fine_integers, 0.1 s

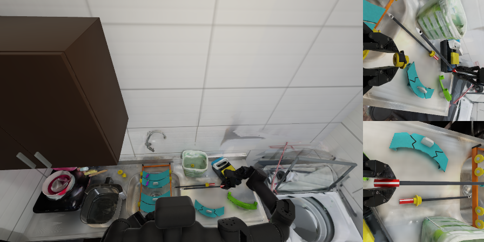R 397 -366 131, -3 43 -90, 100 7 0, 16. L 256 -21 129, 45 -70 -55, -86 -52 -5, 29. Camera -107 -14 1352, 70 -3 -72, -1 -100 3
39720,-36626,13109,-19005,-20354,-4295,1601,25584,-2147,12942,21093,-12290,11746,2890

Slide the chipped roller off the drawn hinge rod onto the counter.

39723,-36617,13122,-18999,-20349,-4274,0,21584,-5693,10308,22027,-9918,12809,0
